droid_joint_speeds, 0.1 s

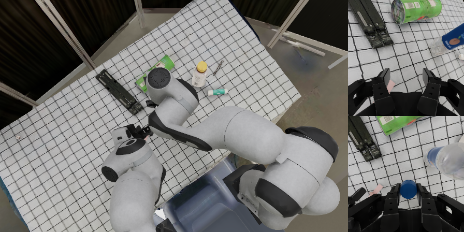R joints 32 4 -16 -131 0 135 -14, 503 -102 184, 1 -1 -100, -26 -97 1, 27. L joints -22 11 -2 -140 -110 158 50, 480 15 100, 36 -56 -75, -34 -82 46, 56. Camera 246 14 1299, 17 -11 -98, -56 -83 0

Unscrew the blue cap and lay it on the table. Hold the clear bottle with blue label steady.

[-0.04, 0.51, 0.15, 0.07, 0.17, 0.43, -0.01, 1.00, -0.01, -0.16, -0.04, -0.25, 1.04, 0.32, -1.70, 0.34]
